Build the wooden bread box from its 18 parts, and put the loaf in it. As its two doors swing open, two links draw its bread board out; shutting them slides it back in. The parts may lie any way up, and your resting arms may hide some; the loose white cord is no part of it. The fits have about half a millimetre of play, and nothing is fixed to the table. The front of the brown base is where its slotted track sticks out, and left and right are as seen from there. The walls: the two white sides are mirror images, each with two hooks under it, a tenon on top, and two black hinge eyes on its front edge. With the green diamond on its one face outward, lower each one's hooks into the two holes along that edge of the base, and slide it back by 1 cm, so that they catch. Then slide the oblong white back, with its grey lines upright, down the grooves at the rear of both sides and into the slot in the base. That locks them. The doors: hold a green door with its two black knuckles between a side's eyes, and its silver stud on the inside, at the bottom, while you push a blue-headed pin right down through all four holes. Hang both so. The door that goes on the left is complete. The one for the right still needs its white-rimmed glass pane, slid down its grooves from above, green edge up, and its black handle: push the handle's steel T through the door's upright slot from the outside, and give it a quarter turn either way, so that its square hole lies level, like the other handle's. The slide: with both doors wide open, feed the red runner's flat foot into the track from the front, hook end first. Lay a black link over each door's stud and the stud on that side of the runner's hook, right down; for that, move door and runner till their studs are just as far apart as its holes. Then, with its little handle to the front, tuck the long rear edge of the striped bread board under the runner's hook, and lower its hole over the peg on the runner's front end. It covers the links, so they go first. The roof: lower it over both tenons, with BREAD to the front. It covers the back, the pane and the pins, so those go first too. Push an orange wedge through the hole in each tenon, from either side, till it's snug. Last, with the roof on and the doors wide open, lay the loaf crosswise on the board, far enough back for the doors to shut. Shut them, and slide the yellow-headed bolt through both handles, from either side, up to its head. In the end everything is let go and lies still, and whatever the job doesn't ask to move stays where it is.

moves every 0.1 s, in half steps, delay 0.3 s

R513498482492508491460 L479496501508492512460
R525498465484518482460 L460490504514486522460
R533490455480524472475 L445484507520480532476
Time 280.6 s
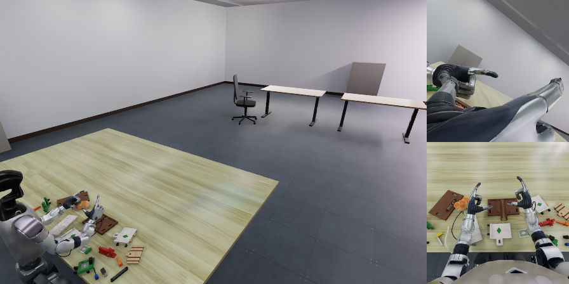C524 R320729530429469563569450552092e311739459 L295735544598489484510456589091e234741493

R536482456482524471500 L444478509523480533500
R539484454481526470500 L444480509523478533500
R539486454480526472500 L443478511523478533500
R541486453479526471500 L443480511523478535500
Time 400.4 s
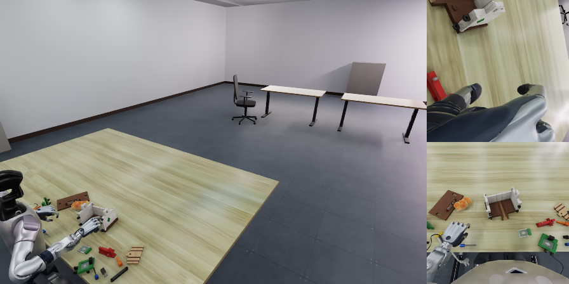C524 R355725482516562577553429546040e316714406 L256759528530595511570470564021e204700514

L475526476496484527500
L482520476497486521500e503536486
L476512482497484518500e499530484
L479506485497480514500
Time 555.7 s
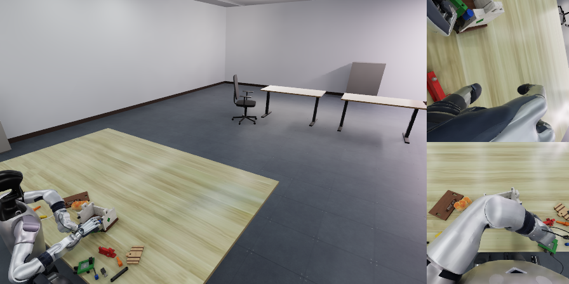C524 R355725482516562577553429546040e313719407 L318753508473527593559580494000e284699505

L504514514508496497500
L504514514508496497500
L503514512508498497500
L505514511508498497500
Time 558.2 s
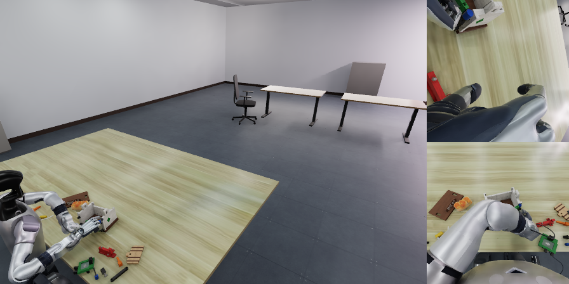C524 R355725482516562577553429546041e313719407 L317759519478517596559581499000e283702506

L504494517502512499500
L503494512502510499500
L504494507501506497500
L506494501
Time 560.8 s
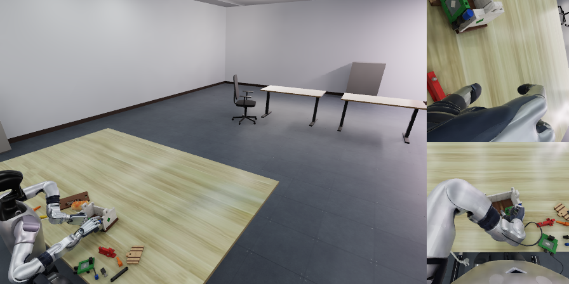C524 R355725482516562577553429546041e313719407 L306744522484537591587548496040e270694523

L459468507481492460500
L458470508480492458500
L459472510480492458500
L459470510480494458500
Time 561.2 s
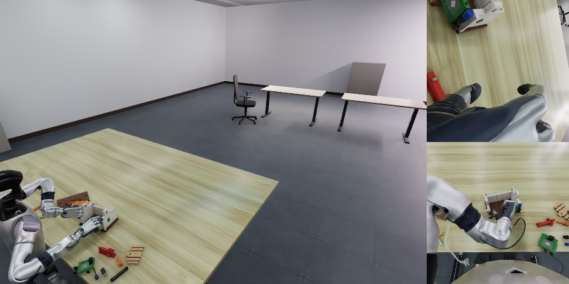C524 R355725482516562577553429546041e313719407 L299739526486548587596529499040e261693529

L462472508481494460500e407520510
L461474506481494460500e388532500
L464472507483494459500
L470466509485496455500
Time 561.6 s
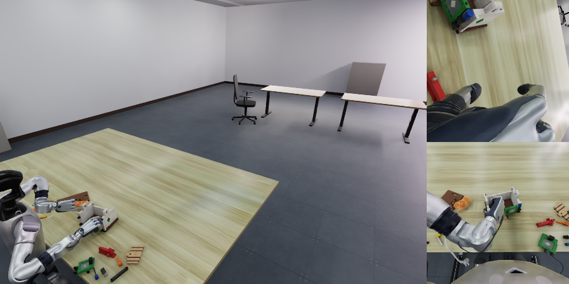C524 R355725482516562577553429546041e313719407 L289733530493560579600503507040e244696532

L476460511489496453500
L479458511489496450500
L474462512488494451500
L471466514486494452500
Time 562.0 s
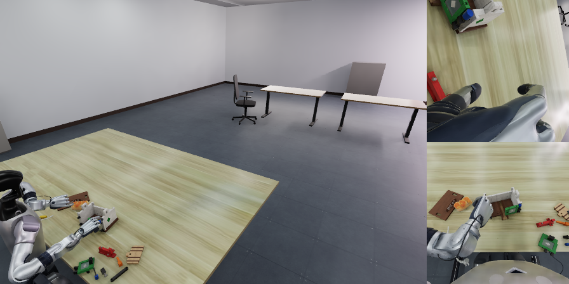C524 R355725482516562577553429546041e313719407 L281732533498570572598486516040e225702529

L465476513483492454500
L459490514478490457500
L458494515478488457500
L456498516476486458500
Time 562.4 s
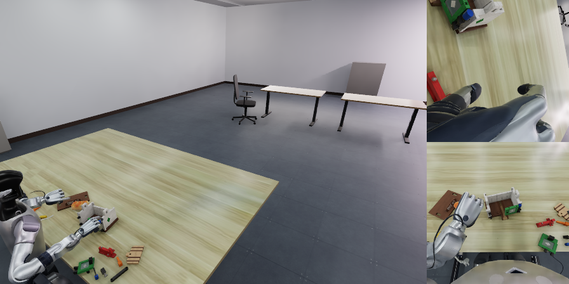C524 R355725482516562577553429546041e313719407 L276726536515572568590461521040e213700523

L453502516476486458500
L451506517475486461500
L457498518479488459500
L476466525489492450500
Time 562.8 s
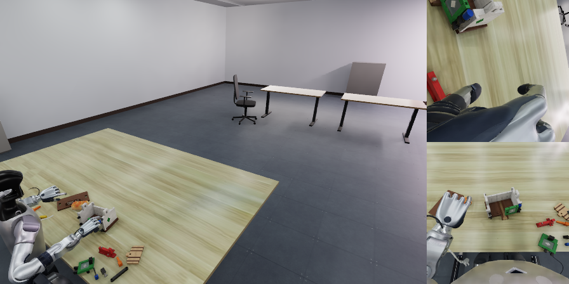C524 R355725482516562577553429546041e313719407 L269724540529573562576443532040e208696518

L483458530493492445500
L476474525487490449500
L466494522482488457500
L470496519485488462500
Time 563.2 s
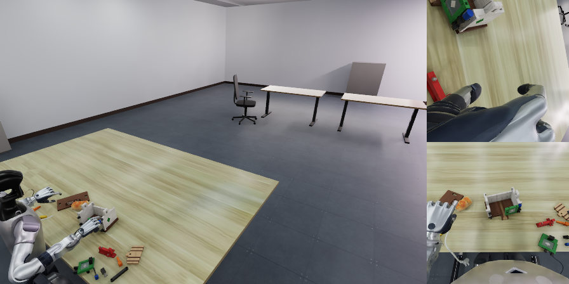C524 R355725482516562577553429546041e313719407 L260727543539574555559434547040e201693509

L477496517487490465500
L484500508492494479500
L484504505490494485500
L483506504490494488500
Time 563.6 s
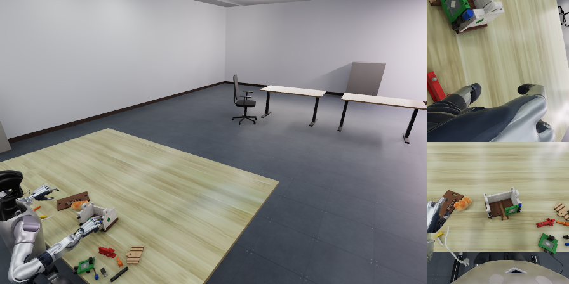C524 R355725482516562577553429546041e313719407 L255725547552567553539426555040e202686510

L482508505489494486500
L480510506489494486500
L479510504489494486500
L481512503491494489500
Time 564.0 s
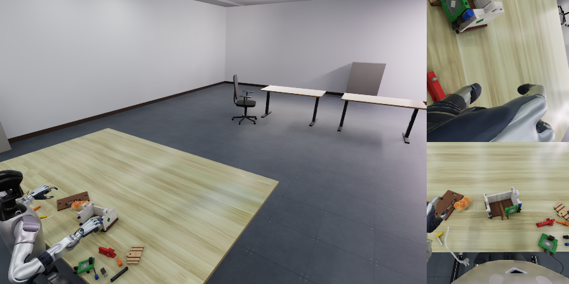C524 R355725482516562577553429546041e313719407 L253724548558562553530424557040e203684510

L486512500491494494500
L490510499493496497500
L493510497494498502500
L493508497
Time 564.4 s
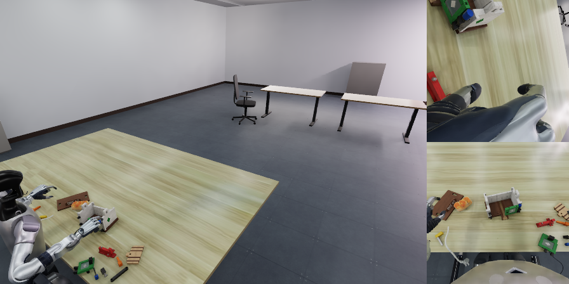C524 R355725482516562577553429546041e313719407 L251724549562559552522424561040e204682511

L493510497
L493510497
L493508497
L496504498
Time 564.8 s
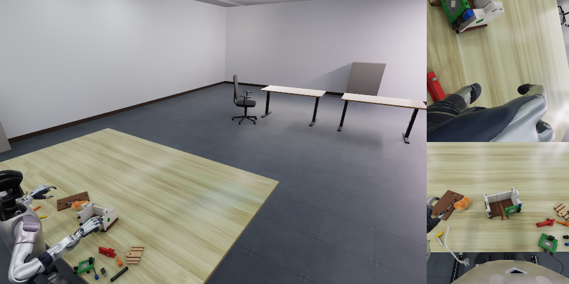C524 R355725482516562577553429546041e313719407 L251724549562559551522424561040e204682511

hold
hold
hold
hold
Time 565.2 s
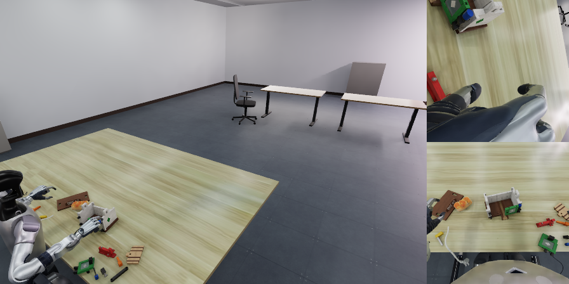C524 R355725482516562577553429546041e313719407 L250725549561561551522425563040e204682511

R504524483486500504494
R510546467471502507494
R514564455460502509500
R518564453460502509500
R518564453459502510500
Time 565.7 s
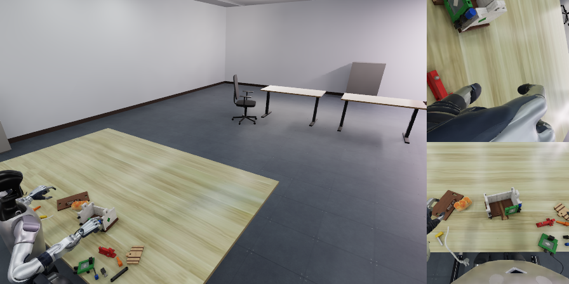C524 R355727481515565574553431549040e313717406 L250725549561561551522425563040e204682511

R519564452459502510500
R518566450459502510500
R520568449460504509500
R517568449458504508500
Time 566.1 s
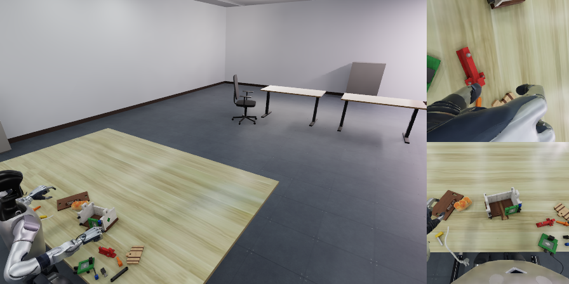C524 R357738473511582556557449564039e313712404 L250725549561561551522425563040e204682511

R516570447456502509500
R512548464470502505500
R512544466474502505500e508504505
R510542467474502505500
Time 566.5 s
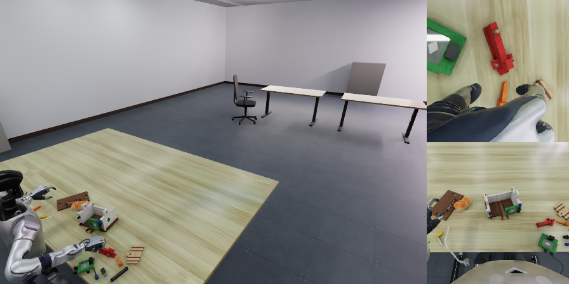C524 R359751464506595532560471575039e316709404 L250725549561561551522425563040e204682511

R511544465473502506500
R507530474482502505500
R508524479485502502500
R507522481485502502500
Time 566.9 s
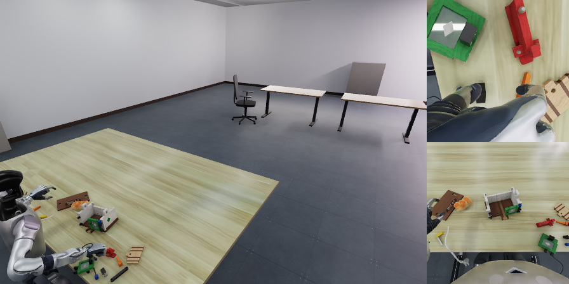C524 R361758459503599517561485578039e318708405 L250725549561561551522425563040e204682511

R509524480485500502500
R508520483487502501500
R508518483487502501500
R506516484488502500500
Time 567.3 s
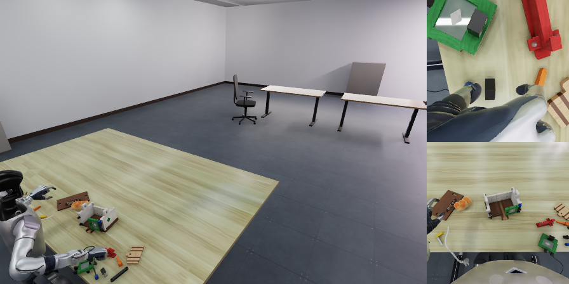C524 R361762456501600509562492578039e319708406 L250725549561561551522425563040e204682511

R508516483488502500500
R507516486488502500500
R507510488493500500500
R506506491
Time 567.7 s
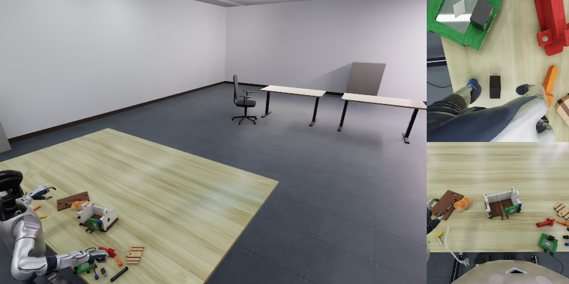C524 R362764454499600503562498579039e321708406 L250725549561561551522425563041e204682511

R505502492
R504502495
R504502495
R505500497
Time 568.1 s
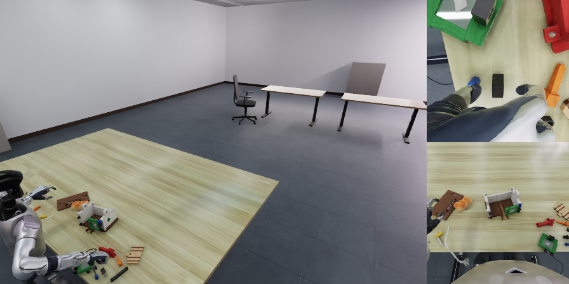C524 R362765454499600501562500579039e321709407 L250725549561561551522425563041e204682511

R502500496
hold
hold
R503514501
